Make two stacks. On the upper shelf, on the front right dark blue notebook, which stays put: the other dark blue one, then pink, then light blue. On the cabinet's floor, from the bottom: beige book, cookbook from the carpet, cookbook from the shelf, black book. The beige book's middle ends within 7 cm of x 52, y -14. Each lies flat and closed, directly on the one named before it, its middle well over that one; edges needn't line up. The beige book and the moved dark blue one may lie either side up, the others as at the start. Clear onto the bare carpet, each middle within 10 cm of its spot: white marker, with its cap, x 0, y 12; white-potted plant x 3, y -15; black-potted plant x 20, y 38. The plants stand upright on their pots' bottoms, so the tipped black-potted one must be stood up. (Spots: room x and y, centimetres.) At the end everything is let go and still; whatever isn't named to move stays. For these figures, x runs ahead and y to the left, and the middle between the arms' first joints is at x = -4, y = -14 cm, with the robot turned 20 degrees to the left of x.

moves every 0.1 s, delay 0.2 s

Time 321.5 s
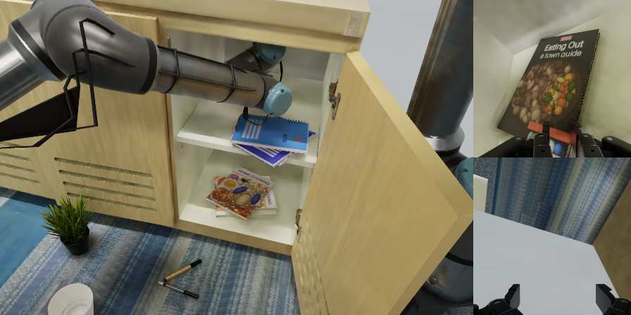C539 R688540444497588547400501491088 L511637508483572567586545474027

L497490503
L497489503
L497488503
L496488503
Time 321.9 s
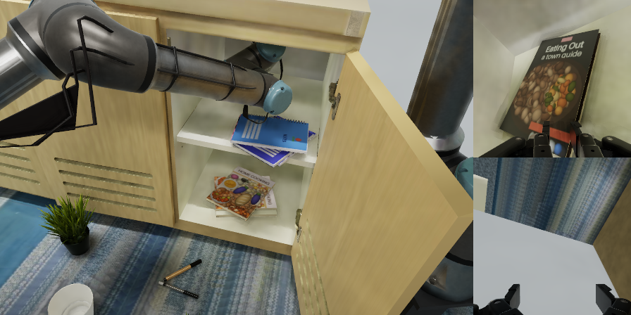C539 R688540444497588547400501491088 L511635508483572567586544474027

L496489503
L496490503
L497492503
L497495503
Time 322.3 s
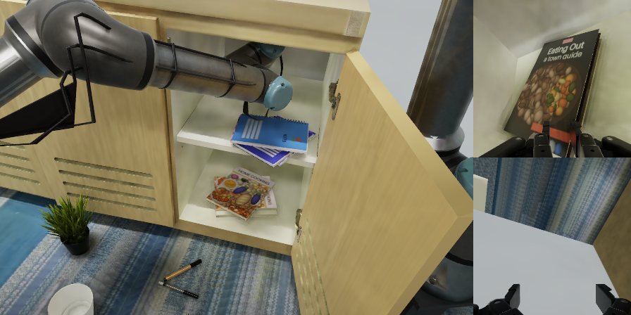C539 R688540444497588547400501491088 L511633508483572567586544474027

L497496502
L497497502
L498498502
L498498502
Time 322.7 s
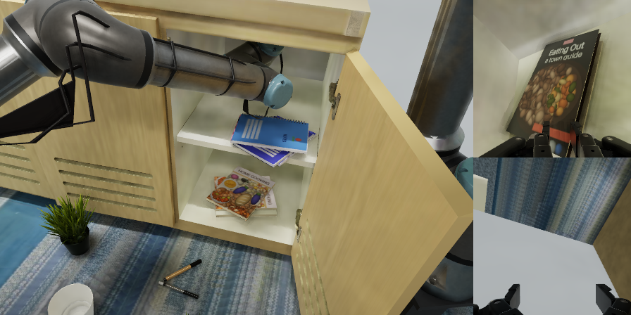C539 R688540444497588547400501491088 L511632508483572567586544474027

L498499502
L498499502
L498499502500500502500
L498498502500501503500
L498498503499503504500
L498499503499504505500
L499499503498506507500
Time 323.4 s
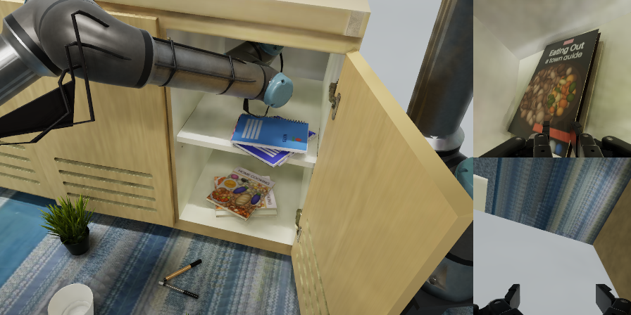C539 R688540444497588547400501491088 L511631508483572567585545473027

L499499503497507509500
L499500503496509512500
L500500503496511514500
L500500503495513516500
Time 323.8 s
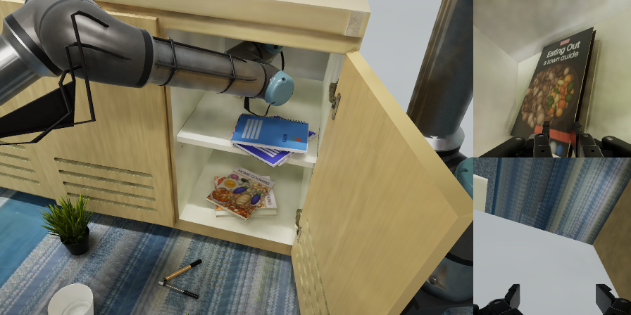C539 R688540444497588547400501491088 L511630509482572567581550468027

L500499503495515518500
L500499503494516519500
L500499503494516519500
L500500503494515519500
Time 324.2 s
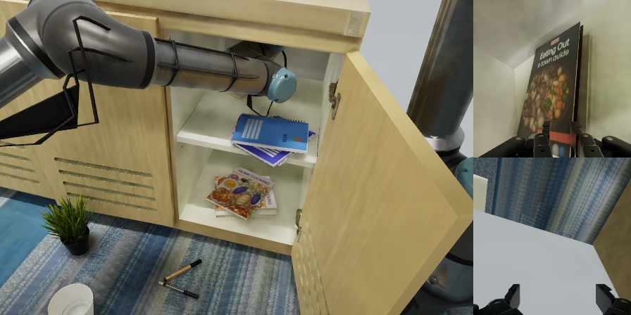C539 R688540444497588547400501491088 L511630509480573566571557458027

L500501503494514518500
L499503504495514517500
L499504504495514516500
L498504504496511513500
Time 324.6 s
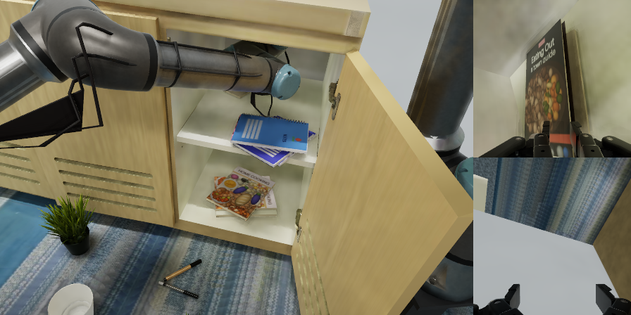C539 R688540444497588547400501491088 L512629509478573565556564447027

L498505505497509512500
L497506505497508511500
L497506505497507510500
L496506506497507510500
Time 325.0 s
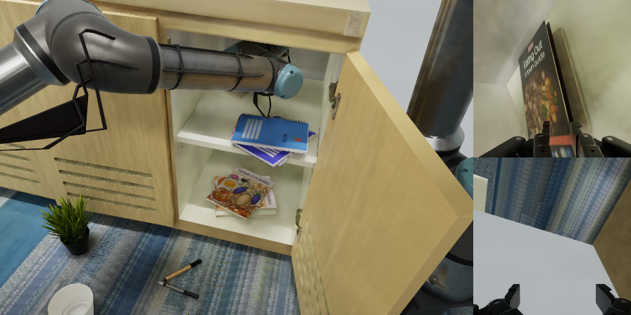C539 R688540444497588547400501491088 L513629510477573564542567439027

L499506503497507509500
L502504502498507508500
L501505502498505506500
L501505502499504504500
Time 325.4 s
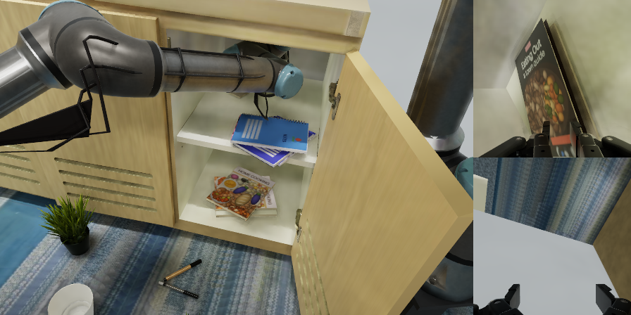C539 R688540444497588547400501491088 L511631511474572564533569435027

L500505502499502503500
L500505502
L500505502
L500504502
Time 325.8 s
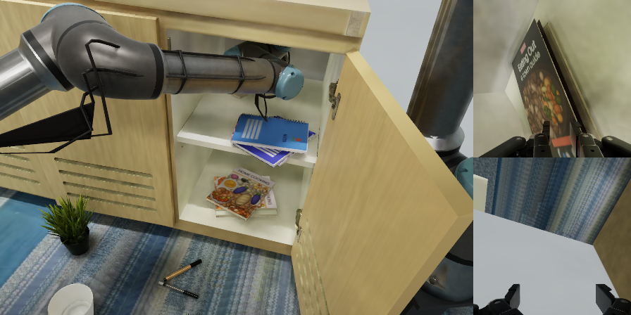C539 R688540444497588547400501491088 L511631512474572564528569434027

L500503501
L500503501
L500502500
L500502500
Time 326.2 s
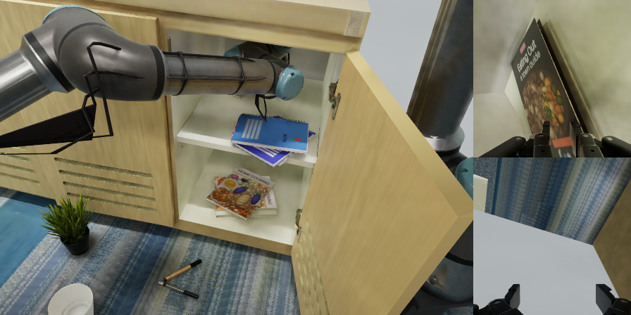C539 R688540444497588547400501491088 L511632512473572564527569433027

hold
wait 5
L503498497500501500506
L505497495500501500506
L507496493500501500506
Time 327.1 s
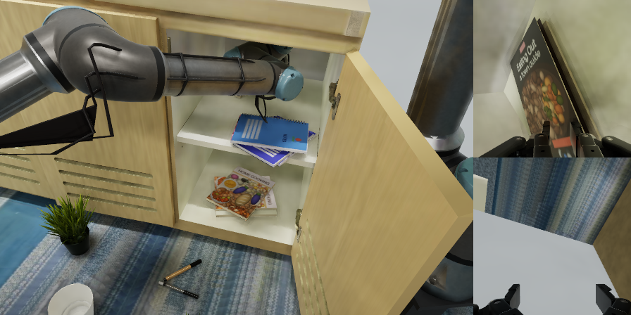C539 R688540444497588547400501491088 L511633512473572564527569433027

L507497492500500500506
L508496492
L507498493
L507498493
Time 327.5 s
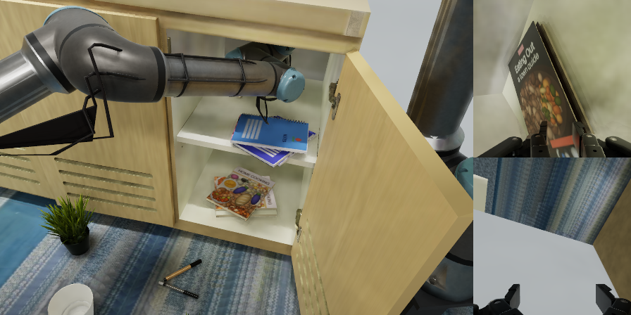C539 R688540444497588547400501491088 L512633511473572564527569433033

L506498495
L504501496
L503502497
L502504498
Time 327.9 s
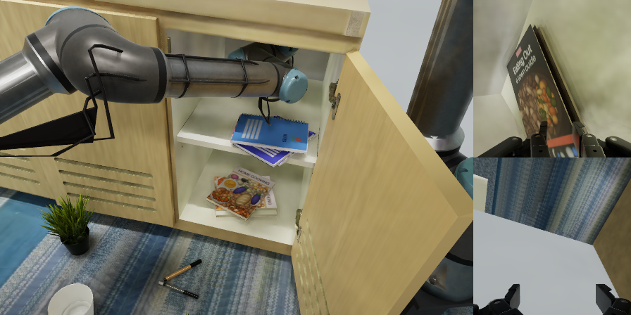C539 R688540444497588547400501491088 L514633509473572564527569433033

L502505498
L501506498
L501506499
L501506499
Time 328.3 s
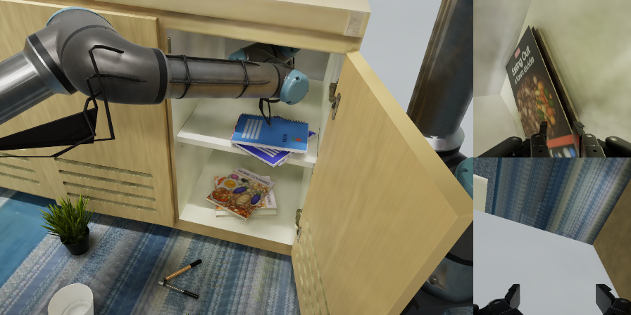C539 R688540444497588547400501491088 L515633509473572564527569433033

L501506499
L501505499
L501504499
L500504499
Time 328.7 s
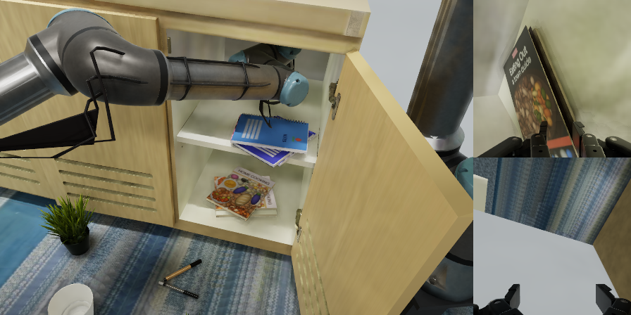C539 R688540444497588547400501491088 L515634508473572564527569433033

L500504500
L500504500
L499504500
L499504500
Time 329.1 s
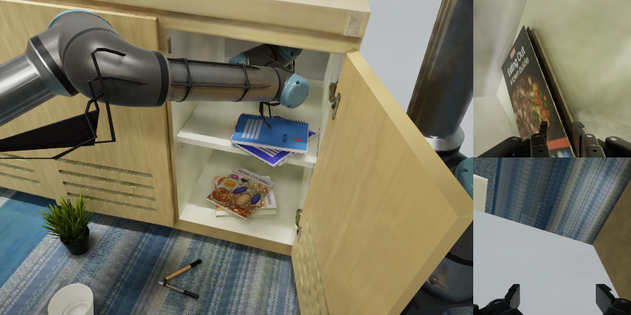C539 R688540444497588547400501491088 L515635508473572564527569433033

L499503500
L499502500
hold
hold
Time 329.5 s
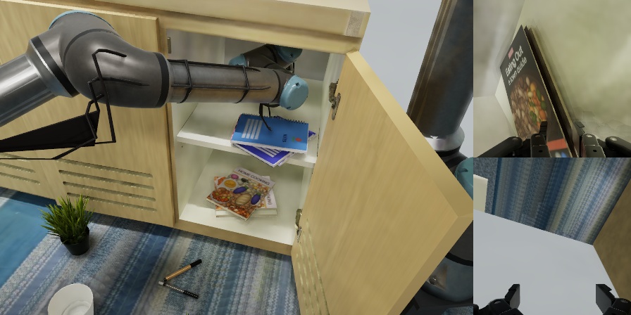C539 R688540444497588547400501491088 L515636508473572564527569433033

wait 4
L499501501
L498501502
L497502504
L495502505
L495502505
L494502506
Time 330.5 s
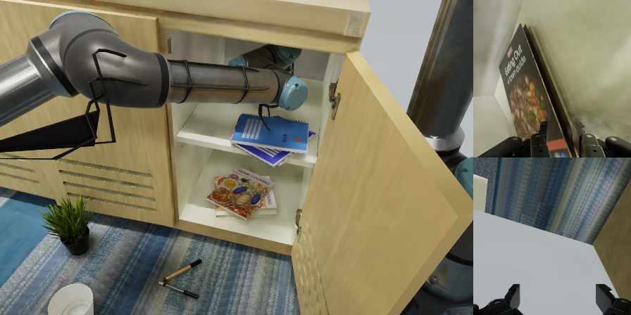C539 R688540444497588547400501491088 L515637509473572564527569433033

L494500505
L494499505
L495497505
L495494505
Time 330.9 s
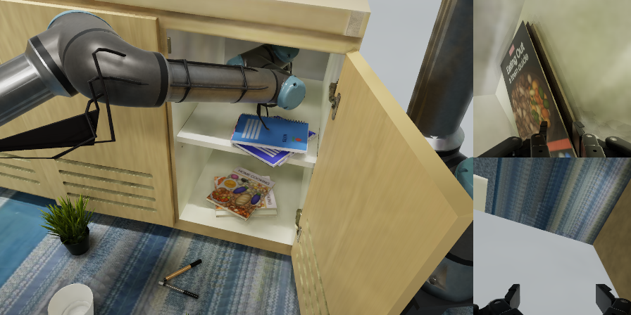C539 R688540444497588547400501491088 L513637510473572564527569433033

L496492505
L496490504
L497488504
L497487504
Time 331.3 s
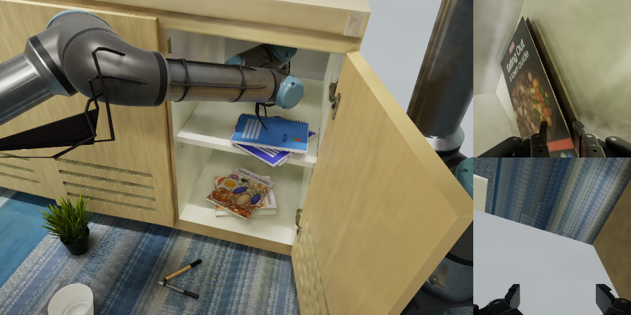C539 R688540444497588547400501491088 L512637511473572564527569433033

L498489503
L499491502
L499493501
L500495501
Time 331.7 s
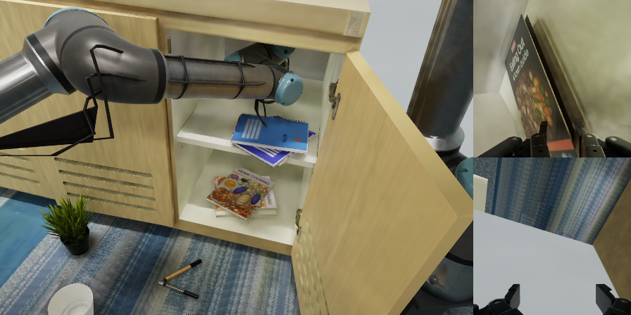C539 R688540444497588547400501491088 L511635512473572564527569433033

L500496501
L500498500
hold
hold
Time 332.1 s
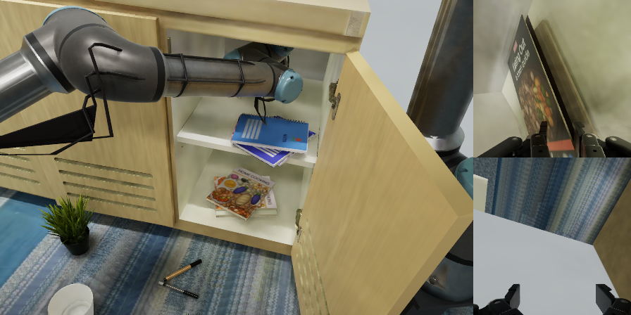C539 R688540444497588547400501491088 L511634512473572564527569433033

hold
hold
hold
L500498500503499499494
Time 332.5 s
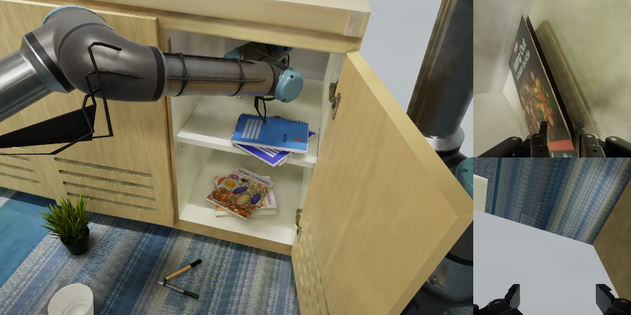C539 R688540444497588547400501491088 L511633512473572564527569433033

L500495501506497499494
L498489502511494498494
L498484502515492498490
L495478504519489497500
L492474504522488497500
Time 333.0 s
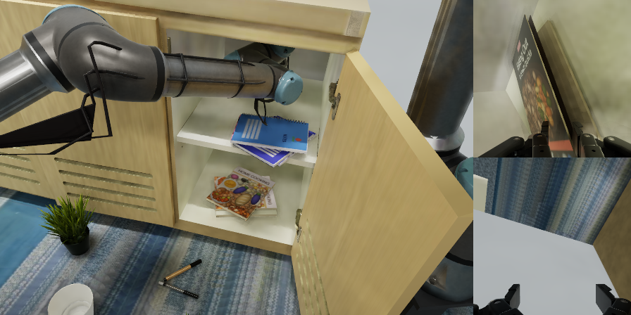C539 R688540444497588547400501491088 L511632512472569567530573438026

L491473505523487496500
L489473505523487496500
L492484505518490497500
L495495505513493498500
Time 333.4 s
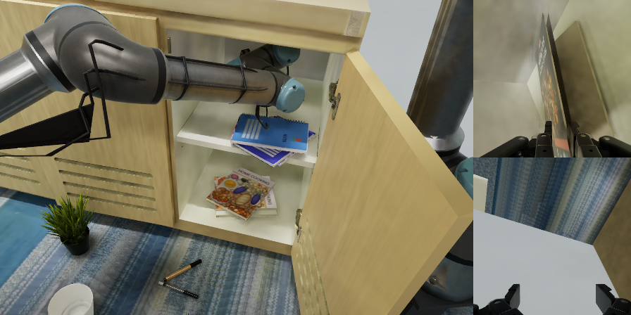C539 R688540444497588547400501491088 L509627513467558574536581453022

L496506506507496499500
L496517508504498500500
L495518510
L494518512
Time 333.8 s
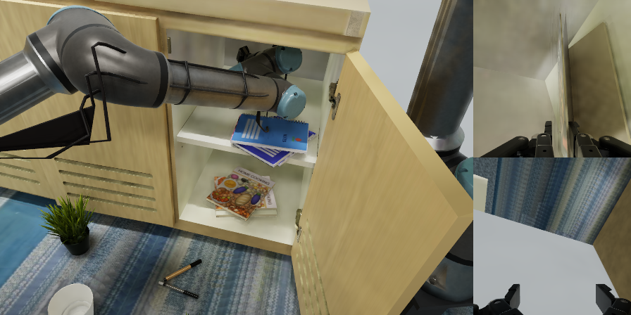C539 R688540444497588547400501491088 L507625515463549579541585466022

L494514509
L496510507
L497507504
L499504502
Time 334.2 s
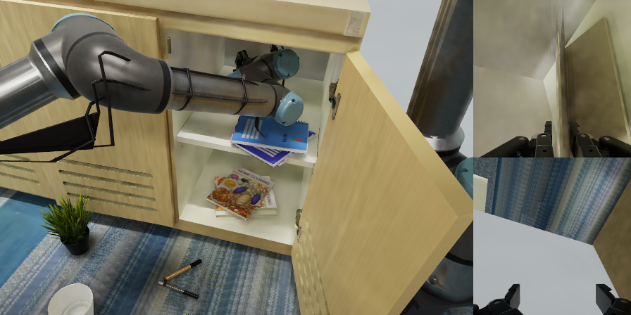C539 R688540444497588547400501491088 L506628517463549579541585467022

L499503501
L500503501
L500502501
hold
hold
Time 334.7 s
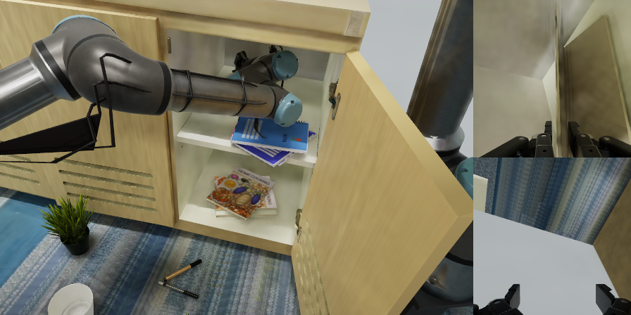C539 R688540444497588547400501491088 L506629517463548579541585467022

hold
hold
hold
L500500499500500500478
L500500499500500500478
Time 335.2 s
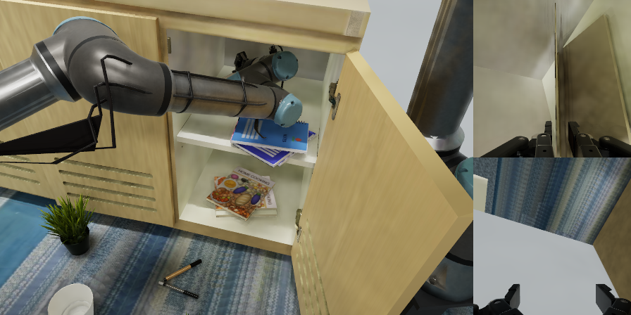C539 R688540444497588547400501491088 L506629518463548579541585467022

L500500499500500500478
hold
L500499500500500500487
hold
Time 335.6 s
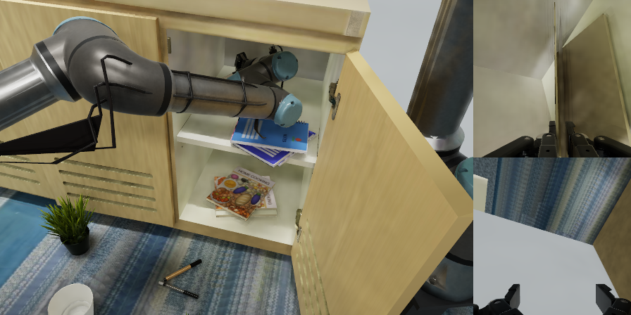C539 R688540444497588547400501491088 L506629517462548579541585467003

hold
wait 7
L502492498
L503486496501500501497
L506476488502500503497
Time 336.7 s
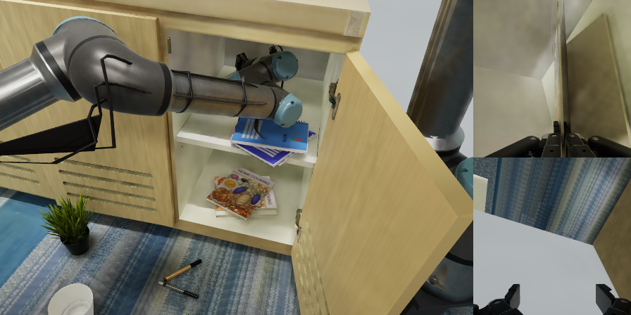C539 R688540444497588547400501491088 L506629517463548579541585467003

L509469481504500505497
L510466469507500508497
L510466459508500511497
L506467446509501511497
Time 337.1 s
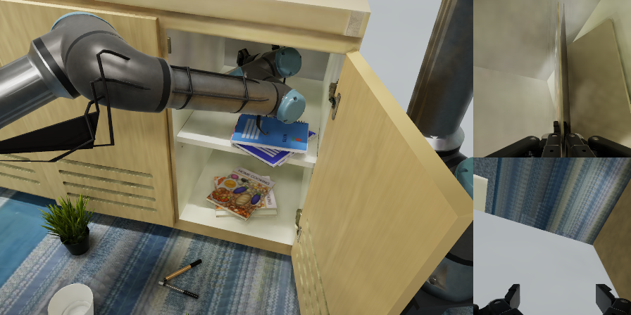C539 R688540444497588547400501491088 L507623515461546580539587469003

L502469437508501510497
L496471429507502508497
L491473425505502506497
L488473422505502505497
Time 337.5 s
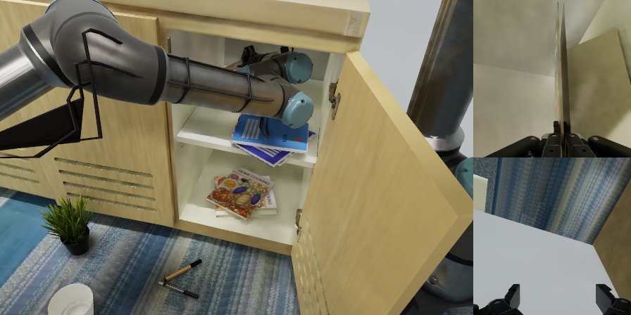C539 R688540444497588547400501491088 L509615504458538583532591474003

L486474421504501504497
L485474421504500505497
L486473421504499505497
L486472421504498506497
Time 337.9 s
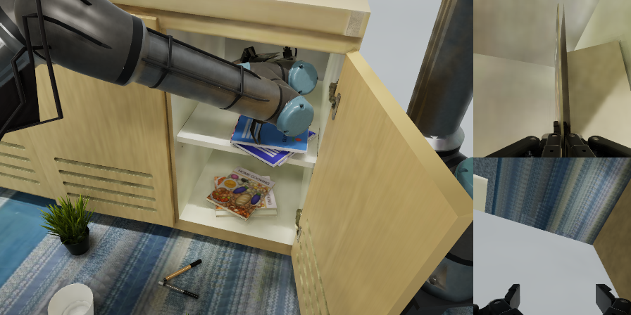C539 R688540444497588547400501491088 L506608483458532585527594478003

L487472421504497507497
L487472423505496507497
L488472424505496508497
L488475431504496507497
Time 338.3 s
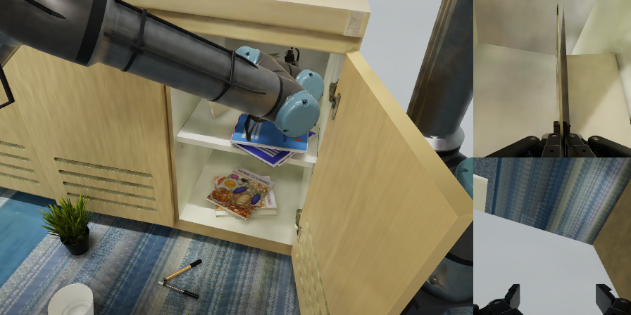C539 R688540444497588547400501491088 L504602467455528585523595481003

L490476437504497507497
L491480446503498506497
L491484454503498505497
L494489468502499503497
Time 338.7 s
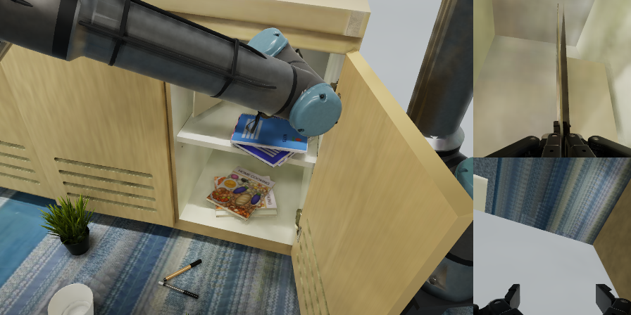C539 R688540444497588547400501491088 L501595448450522584517597485003

L496493479
L498497489
L499499494
L499501497
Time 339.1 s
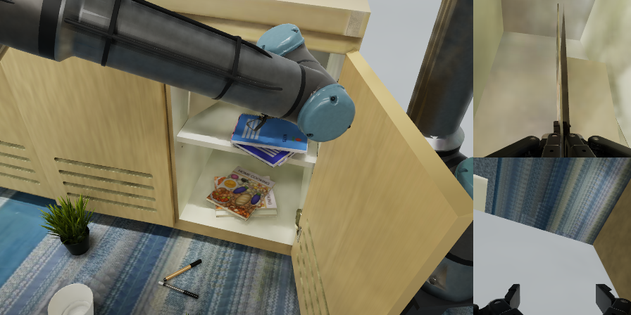C539 R688540444497588547400501491088 L499593441449519584515598487003

L499501498
hold
hold
hold
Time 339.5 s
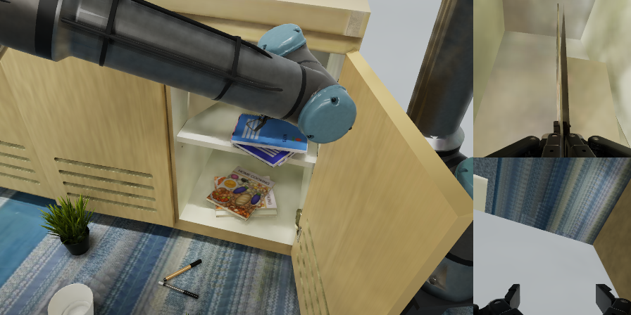C539 R688540444497588547400501491088 L499592440449519584515598487003

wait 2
L499498493501500501497
L496496484
L492493469502500503497
L488491456502501504497
L482490442503503505497
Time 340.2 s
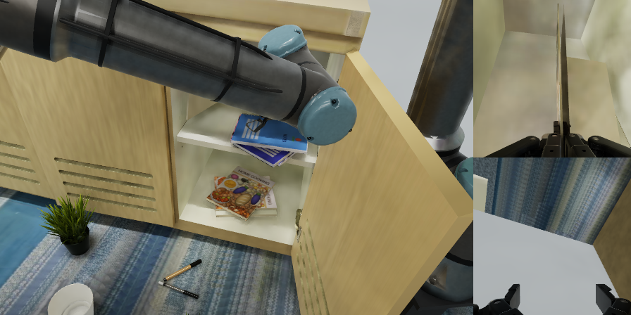C539 R688540444497588547400501491088 L498592437449518584514598488003

L477491431503504506497
L470495424503507505497
L465499419503509505497
L461506418503512504497
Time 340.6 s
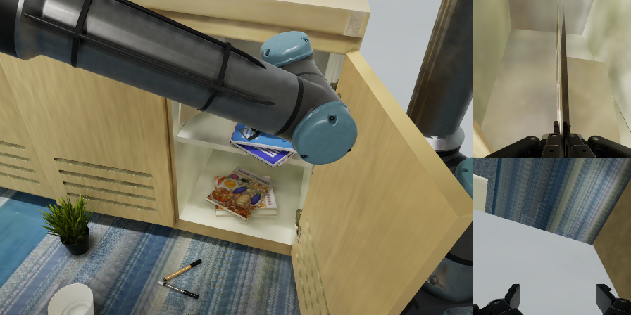C539 R688540444497588547400501491088 L495590425450515585511599489003

L459512418503514503497
L461520421503515502497
L464527423502516501497
L471536432501515500497
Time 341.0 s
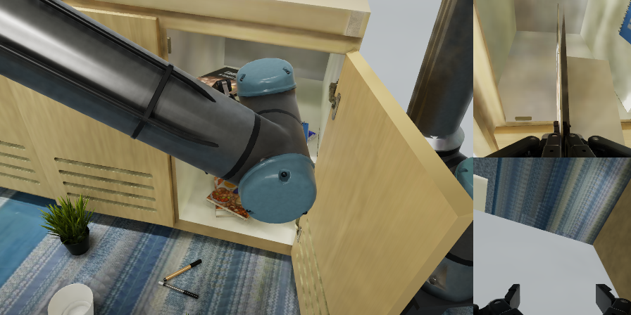C539 R688540444497588547400501491088 L486591406458511590506599491003

L478542439500514500497
L487552448499513499497
L495560454498513498497
L503571463496512497497
